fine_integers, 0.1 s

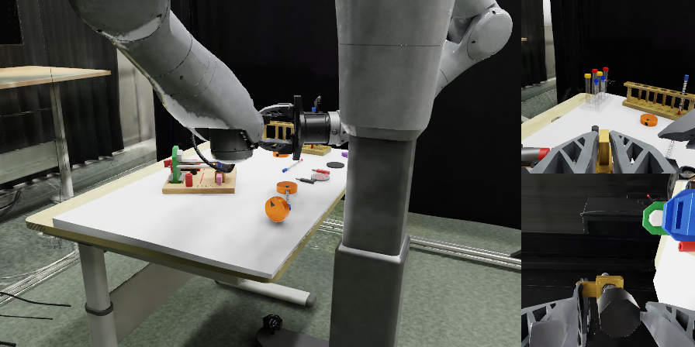R 283 -146 161, 88 47 0, 0 0 -100, 54. L 330 -113 188, 46 -88 -13, -88 -47 3, 7. Camera -139 736 389, 41 -85 -32, -90 -43 0
28273,-14587,16083,-14011,8408,-8358,5370,33000,-11262,18784,16819,-9847,14499,691

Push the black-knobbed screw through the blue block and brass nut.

28599,-14318,16011,-14016,8399,-8340,5424,33001,-11252,18778,16819,-9827,14515,0
